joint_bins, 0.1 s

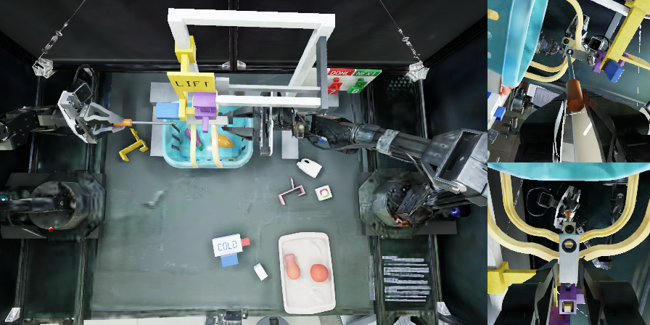R joints -36 10 35 -43 -54 27, 189 8 231, 2 100 -1, -100 2 -1, 20. L joints 95 -1 61 -85 92 37, 196 280 204, -1 -100 1, 39 1 92, 16. Camera 1 -1 899, 14 -3 -99, 0 -100 3

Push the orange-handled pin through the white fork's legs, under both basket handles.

129 127 127 127 133 129 0 128 128 128 128 128 128 0
